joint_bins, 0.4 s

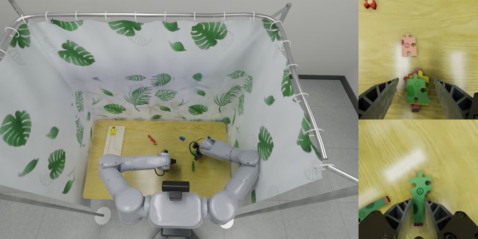R joints -6 -47 -34 -91 76 38 6, 412 -141 29, 13 20 -97, 85 -53 1, 15. L joints 27 -49 12 -113 -130 5 70, 340 84 44, 29 1 -96, 2 -100 0, 54. Camera -84 -14 1407, 50 1 -87, 3 -100 0

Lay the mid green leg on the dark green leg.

112 145 150 96 194 137 44 20 112 108 127 160 121 166 109 181
